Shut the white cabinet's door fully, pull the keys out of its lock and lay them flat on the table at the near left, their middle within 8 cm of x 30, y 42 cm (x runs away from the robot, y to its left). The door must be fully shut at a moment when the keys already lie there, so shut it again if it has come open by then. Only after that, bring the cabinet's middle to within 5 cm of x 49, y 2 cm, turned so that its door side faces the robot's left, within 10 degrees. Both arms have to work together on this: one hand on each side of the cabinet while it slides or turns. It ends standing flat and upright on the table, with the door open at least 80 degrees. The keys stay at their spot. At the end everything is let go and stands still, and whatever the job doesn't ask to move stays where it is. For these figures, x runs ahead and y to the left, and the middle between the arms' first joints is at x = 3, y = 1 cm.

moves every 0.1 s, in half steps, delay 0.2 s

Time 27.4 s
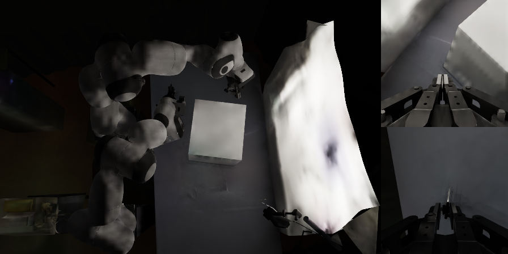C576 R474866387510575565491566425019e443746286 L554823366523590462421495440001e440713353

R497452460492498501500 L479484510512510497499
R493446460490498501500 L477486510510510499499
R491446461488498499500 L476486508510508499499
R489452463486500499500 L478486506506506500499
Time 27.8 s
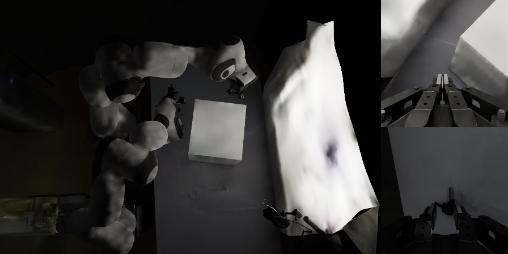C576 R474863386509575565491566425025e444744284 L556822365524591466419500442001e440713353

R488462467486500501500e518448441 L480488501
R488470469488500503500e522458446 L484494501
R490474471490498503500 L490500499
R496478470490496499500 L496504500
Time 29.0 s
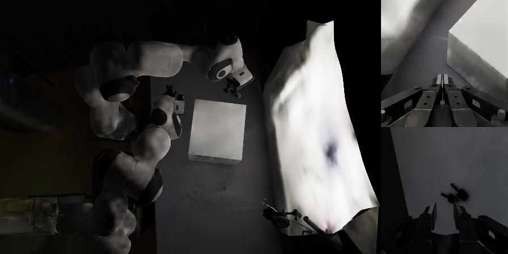C576 R473853381508581558489559420025e450733271 L553820366523592468417502445001e437711353

R501494484 L504502502
R501494488 L506502502
R499496492 L506502502
L506502500
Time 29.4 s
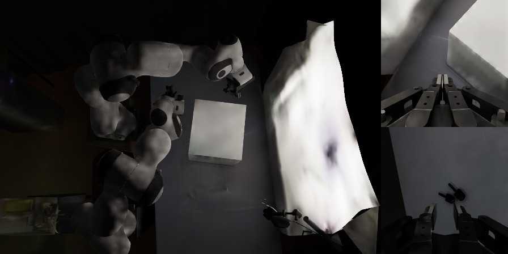C576 R473852380508582557490558419025e450732269 L553820366524592468417502445001e437711353

L504502500
L504502500
R500502504 L504502502
R502502504
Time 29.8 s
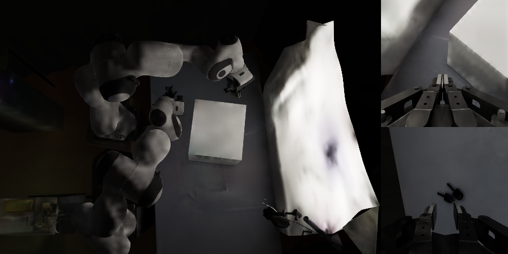C576 R472852379508582557491557419025e450731269 L553820366524592468417502445001e437711353

R502502504
R502502504
R502502504
R502502504
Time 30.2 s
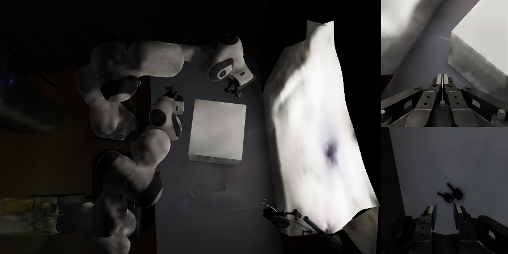C576 R472852379508582557491557419025e450731268 L554820366524592468417502445001e437711353

R500502504
R508480469485500493475
R516456437471500486475
R523428404459500481475
R528406380454500477489
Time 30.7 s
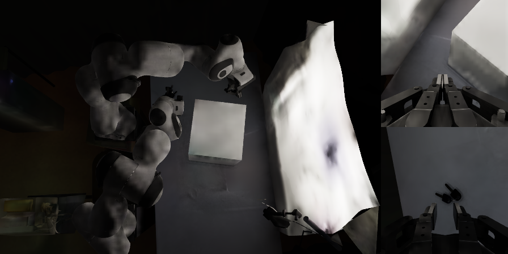C576 R473852377509584553492554416018e450730266 L554820366524592468417502445001e438711353

R524402356454496479500
R513408345455494483500
R506426351463490491500
R503442365472490494499
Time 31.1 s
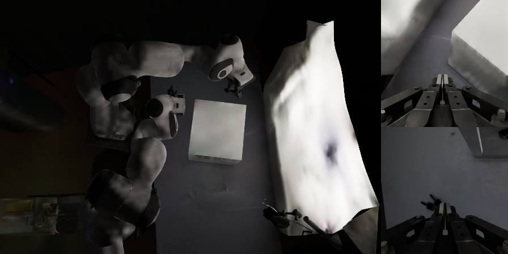C576 R479838362518593532499533405001e445719251 L554820366524592468417502445001e438711353

R504452379478488498499
R504468410484492497499
R504468414488492497499
R502468414490490499499
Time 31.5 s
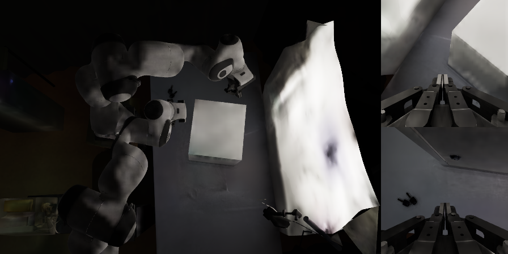C576 R480830347517596521506521402001e431711243 L554820366523592468417502445001e438711353

R503464406490486499499
R507466421494490496499
R506466417498490496499
R498468416500486496499
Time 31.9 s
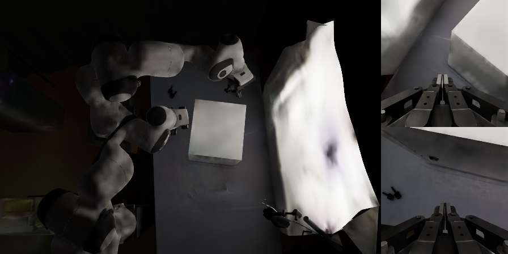C576 R481827335514598516513514402001e418708240 L554820366523592468417502445001e438711353

R495470406502480498499
R495474424502486498499
R493476422506484498499
R490478420510482499499
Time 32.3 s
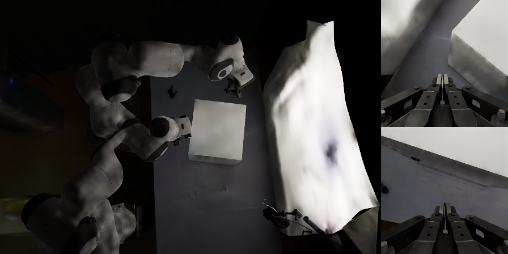C576 R483824323513598515522512403001e407707236 L554820366523592468417502445001e438711353

R490480410512476499499
R491484426510482499499
R491482424510482499499
R489482425512478499499
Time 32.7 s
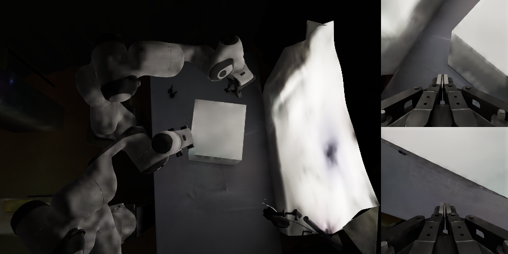C576 R484822311512598518533514407001e400707230 L554820366523592468417502444001e438711353

R490482416514474501499
R489482433514482501499
R504484438514480501499
R516486443516474501499
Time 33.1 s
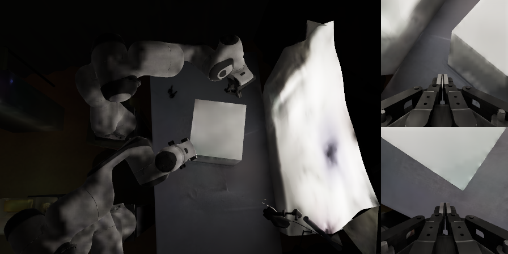C576 R485821299509597522544516412001e396708223 L554820366523592468417502444001e438711353

R526488444516470501499
R519492463516480503499e503500482
R523496482514484503499e518496495
R526498498512486503499
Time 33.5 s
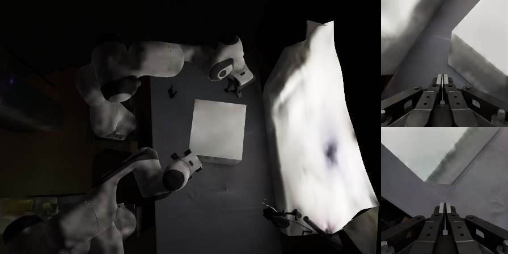C576 R490820288506596526556519419001e394708218 L554820366523592468417502444001e437711353

R532500504510488503499
R538500505510490503499
R541502507510492505499
R539506509508494505499
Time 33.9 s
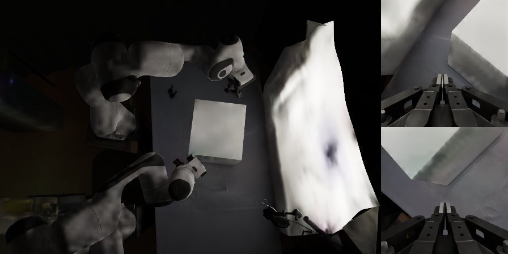C576 R493819284504595530564520426001e396708218 L554820366523592468417502445001e437711353

R535506512508494505499
R533506512508496505499
R531506510508496505499
R531504510508496505499
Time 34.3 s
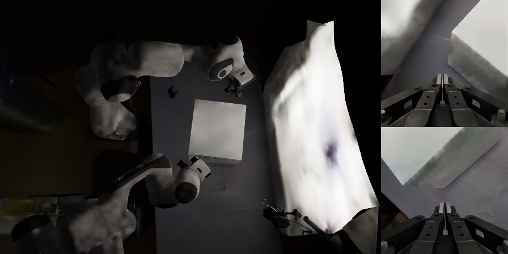C576 R497820284503595531567521429001e400707219 L554820366523592468417502444001e437711353

R527504510508498505499
R521502513508500505499
R515502513506502506499
R511502513506502504499
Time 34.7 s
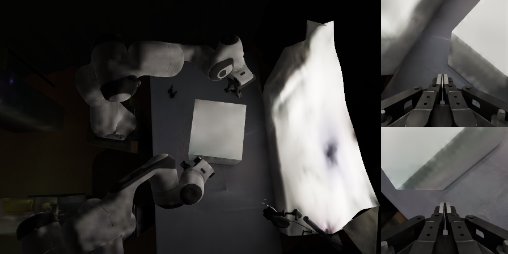C576 R499820283502595532568522430001e403707219 L554820366523592468417502444001e437711353

R511502511506502504499
R511502511506502504499
R511502509506502504499
R509502507
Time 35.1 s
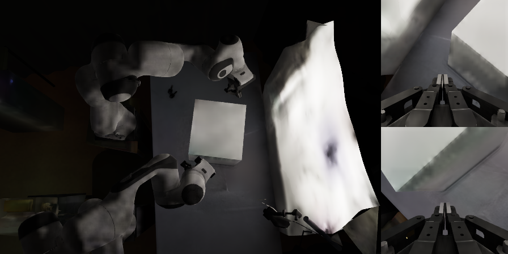C576 R500820284501594533568523431001e404707220 L554820366523592468417502444001e437711353

R504502506
R500502504
R496500504
R496498502
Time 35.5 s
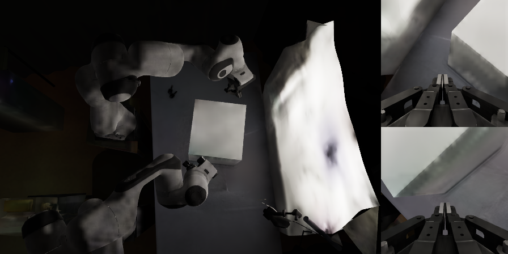C576 R501820284500594535567526430001e406706221 L554820366523592468417502444001e437711353

R496496502
R496496502
R496496500
R498496500
R498496498
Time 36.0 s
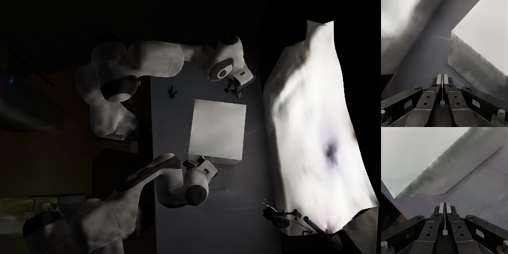C576 R501821285500594535567526431001e406706221 L553820366523592468417502444001e437711353

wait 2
R499496510 L499500486
R500494522 L498500474502502498499
R502494532 L497498462
R505496538 L499498454
R505498542498502500499 L499498452
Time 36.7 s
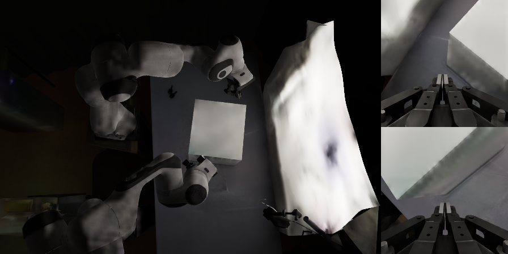C576 R501820286500594535568526431001e407706221 L553820365523592467416501445001e437711352

R507502544 L499498454
R506508534 L502498466502502498499
R508512524496506502499 L504498478
R503512512496510504499 L511498483502506498499
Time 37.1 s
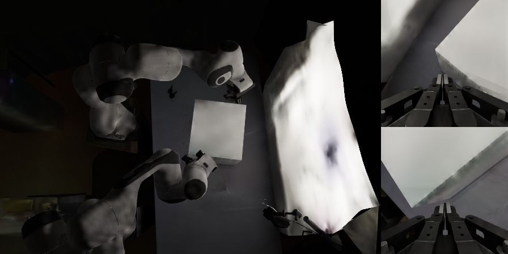C576 R501818291500593536569526433001e407706221 L552820358523592467416501446001e435711351

R500512506496514504499 L515498481502510498499
R494510504498518504499 L520498469502514498499
R490508505498520504499 L527496458502520498499
R486506503498522504499 L531496450502524500499
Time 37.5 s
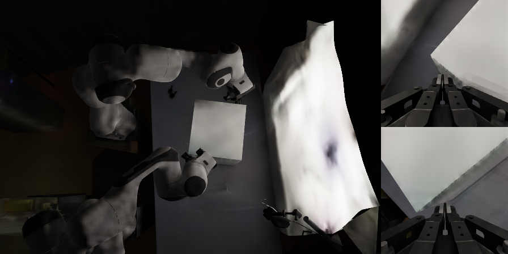C576 R500818293500593536567527431001e407706221 L552820357523592467416501446001e435710351

R482506499498522504499 L534496443502528500499
R478504500498522504499 L536498441502528502499
R476502500498522502499 L534500439502530502499
R474500502498522502499 L534502437502530502499
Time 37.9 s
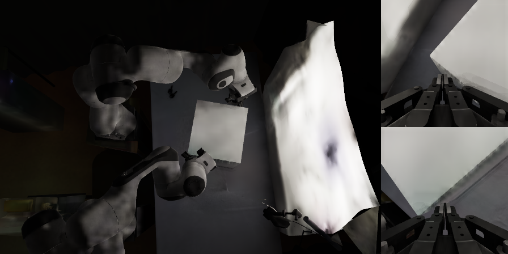C576 R499818293499593536560529426001e406706221 L554818353522591466412503452001e436711350

R476498502500524502499 L532506440502530502499
R478498502500524502499 L530508440502530504499
R480498501500524500499 L528510442502530504499
R482498501500524500499 L528512442502530504499
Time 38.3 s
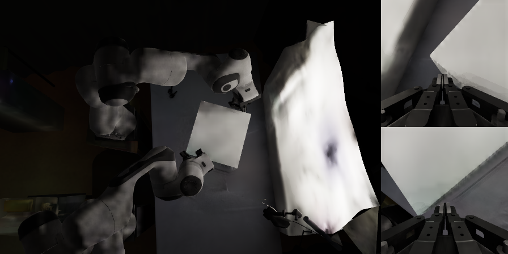C576 R496818294499593536551532420001e404707221 L558817346519591464408504462001e439712349

R482498503500524500499 L528514442502530504499
R484498503500524498499 L526516442502530504499
R486498503500524498499 L526516442502530504499
R488498503500524498499 L524516442502530504499
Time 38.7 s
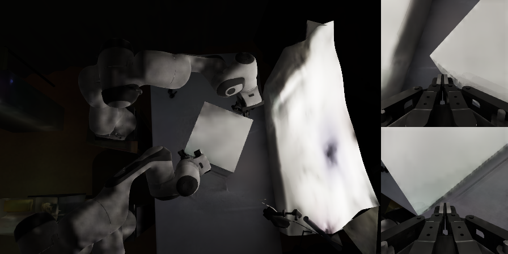C576 R493818294499593537544533417001e402707220 L560816341515591463405504470001e441713348

R488498503500524498499 L524518442502530504499
R490498501502524498499 L522518442502528502499
R490500501502524498499 L522520442502528504499
R492500503502524498499 L520520442502530504499
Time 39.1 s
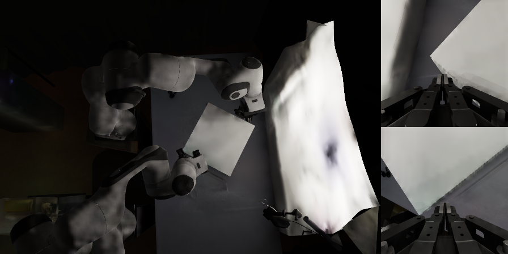C576 R491818295501593538536535413001e399707219 L562816335512591461402504479001e444714347

R492500503500526498499 L520520442502530504499
R492498503500526498499 L518520443502530504499
R494498504500524498499 L518520443502530504499
R494498504502524498499 L516520443502530504499
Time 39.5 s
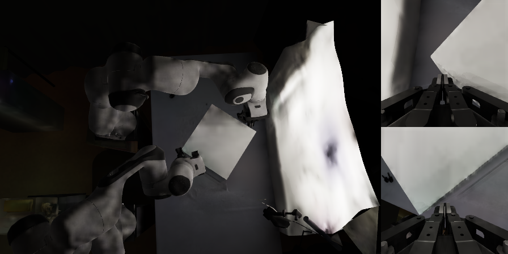C576 R489818296502592539527537411001e398708219 L564816329509592461401504488001e447716346

R496500504502524498499 L516522443502530504499
R498500502502526498499 L516522443502528504499
R498500504502526498499 L514522443502528504499
R500500504502524498499 L514522443502530504499
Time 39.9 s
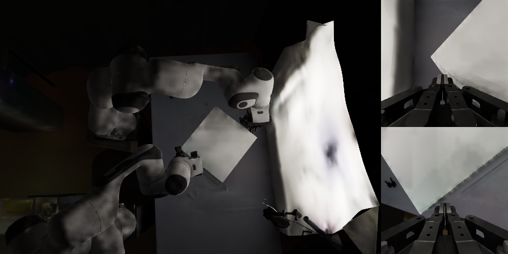C576 R488818298503592540518539410001e396708219 L565815323505592460400504498001e450717345

R500500504502524496499 L512524443502530504499
R500500504502524496499 L512524445502528504499
R502500504500524496499 L510524447502528504499
R502500504500524496499 L508524447502528504499
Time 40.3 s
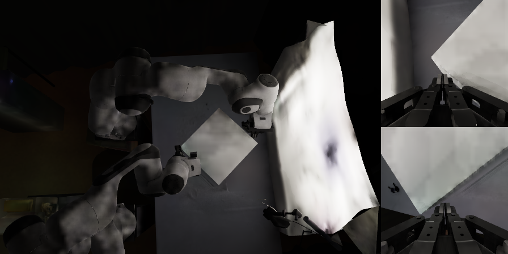C576 R487817299505591541509540409001e395708219 L567815316501592460400504507001e452719344

R504498504502524496499 L508524449500528504499
R504498504502522496499 L508524449500526504499
R506498502502522496499 L507524451502526504499
R506498502502522496499 L507524453502526504499
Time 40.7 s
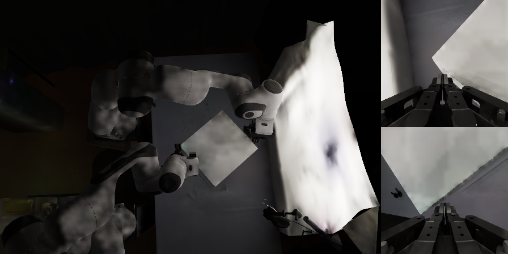C576 R486817301507591541501541409001e394708219 L567815311498592460401504515001e454720343

R508498503502522496499 L507524453502526504499
R508498503502522496499 L505524454502526504499
R508498501502522494499 L505524454502526504499
R510500501502520494499 L505524456502524504499
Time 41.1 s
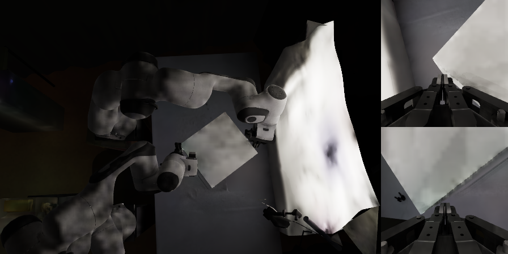C576 R486817302509590542493543410001e393708219 L568815305494592461403504524001e457722341

R510500501502520494499 L505524458502524504499
R512500501502520496499e485504513 L503524458502524504499
R512500501502520496499e485504515 L503524460502524504499
R514500501502520496499 L503524460502524504499
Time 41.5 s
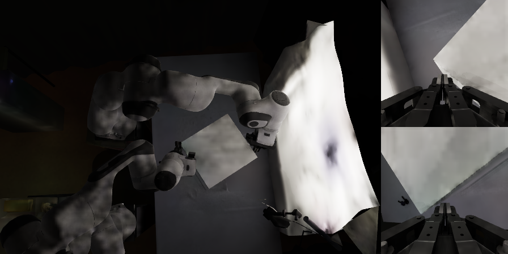C576 R485817304511590543488544411001e393709220 L568815301492592461405504530001e458723340

R516500499500522496499 L505524460502524502499
R516500499500522496499 L505524460502524502499
R518500499500522496499 L505524460502524502499
R520500499502520496499 L503524460502524504499
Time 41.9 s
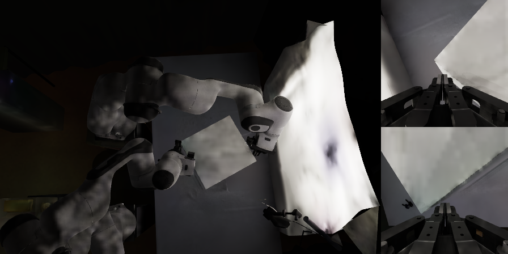C576 R485817305513589544482545413001e392709221 L567815297489592462407504537001e460725339

R520500499502520496499 L503524460502524504499
R522500498502522494499 L503524462500522504499
R524500500502522494499 L503524462500522502499
R526502500502522494499 L503524462500524502499
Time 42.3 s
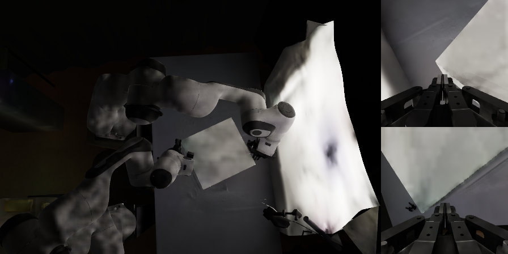C576 R485817306515588544476547415001e392709221 L567815293486592463410503543001e461726338

R526502500502522496499 L503524462502524502499
R528502502502522496499 L501524462502524502499
R528502502502522496499 L501524462502524502499
R530504504502522496499 L501524462502524502499
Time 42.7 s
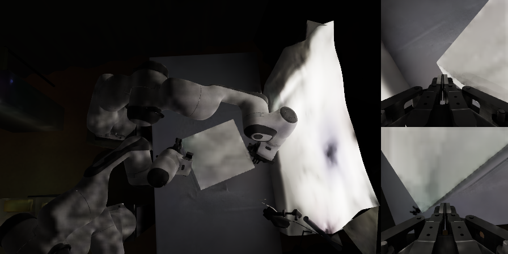C576 R485817308518588545470548418001e391709222 L566815289484592464413504549001e463727337

R532504506502522496499 L501524462502524504499
R534504506502522496499 L501522462502524504499
R534504506502522496499 L499522462502524504499
R537504507502522496499 L499522464500524502499
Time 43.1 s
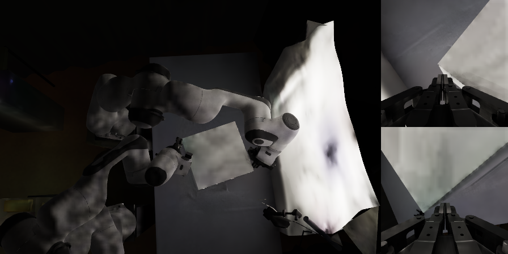C576 R485816309520587545464549421001e391709222 L566815284481592466417503555001e464729335

R539504507502522496499 L499522464500524502499
R541506509502522496499 L497522464500524502499
R541506511504522498499 L497522464502524502499
R543506511504524498499 L495522464502524502499
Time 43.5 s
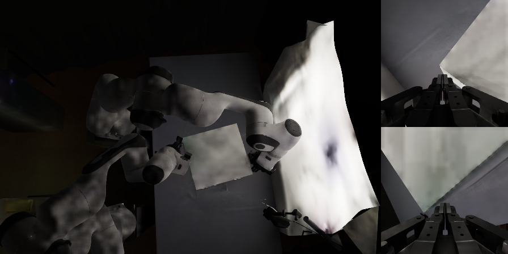C576 R486816310523586545459550424001e391709223 L565815280478592467421503561001e465731334

R545506511504524498499e529494538 L495522464502524502499
R545506511504522498499 L496522466502524504499
R543506509502520498499 L496522470502524504499
R543508507502520498499 L496524476500522504499
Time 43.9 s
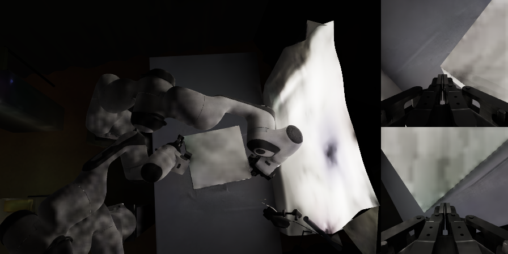C576 R487816312526585545453552428001e392709225 L564815276477592469426504567001e466732332

R543508507502520496499 L496524478500520504499
R543508507502520496499 L496524478500520502499
R542508505502520496499 L497524480502520502499
R538508503502516498499 L497524484502518502499
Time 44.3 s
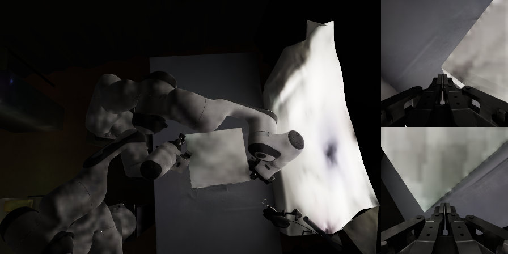C576 R488816314529585544449553432001e393709227 L563815273474592470430504572001e468734331

R536508499500512498499 L499524488502514504499
R534508498500510498499 L499524492502512504499
R534508496500510498499 L502524494502510504499
R532508494500508496499 L502524496502510504499
